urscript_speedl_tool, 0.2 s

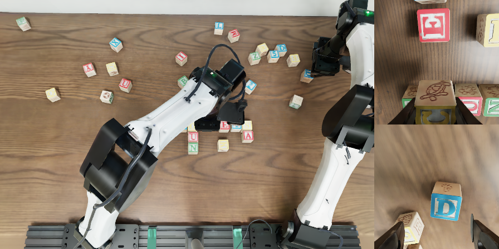R 422 718 443, 2 99 14, -18 14 -97, 55. L 70 709 257, 6 100 6, -3 7 -100, 29. Camera 787, 2 95 32, 100 -2 0

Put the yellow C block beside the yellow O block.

speedl(in_tool([0.002, 0.002, -0.002, -0.02, 0.02, 0.23]), a=5) # right
rq_move(122) # right
speedl(in_tool([-0.005, -0.003, 0.013, -0.01, -0.01, -0.01]), a=5) # left
rq_move(221) # left
